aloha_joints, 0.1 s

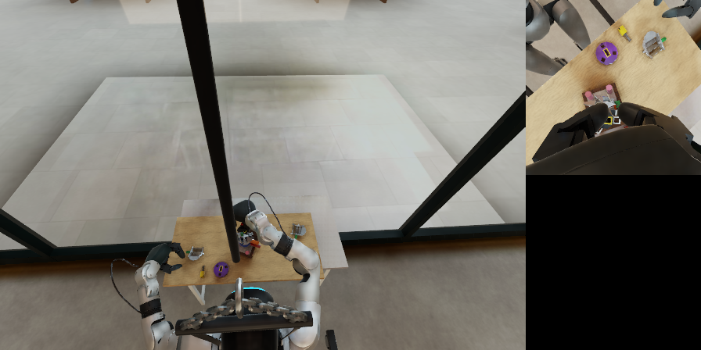R joints -88 -31 61 15 -4 27 34, 355 45 277, -18 29 -94, 66 74 10, 10, tips -24 71 122, -24 88 121, -58 39 54. L joints -10 46 19 11 15 -5 -43, 288 267 153, -1 -64 -77, 98 -15 12, 22, tips 13 66 125, 12 90 123, 46 35 50. Camera -75 -17 1056, 66 -4 -75, -5 -100 1
[-0.176, 0.809, 0.329, 0.187, 0.263, -0.082, -0.750, 0.23, 0.013, 0.066, 0.125, 0.012, 0.090, 0.123, 0.046, 0.035, 0.050, -1.540, -0.539, 1.058, 0.254, -0.066, 0.479, 0.597, 0.11, -0.024, 0.071, 0.122, -0.024, 0.088, 0.121, -0.058, 0.039, 0.054]

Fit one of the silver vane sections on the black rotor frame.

[-0.520, 0.822, 0.099, 0.592, 0.381, -0.146, -0.764, 0.28, 0.013, 0.066, 0.125, 0.012, 0.089, 0.123, 0.046, 0.035, 0.050, -1.544, -0.468, 1.197, 0.150, -0.284, 0.635, 0.424, 0.08, -0.024, 0.071, 0.123, -0.024, 0.088, 0.121, -0.058, 0.039, 0.053]
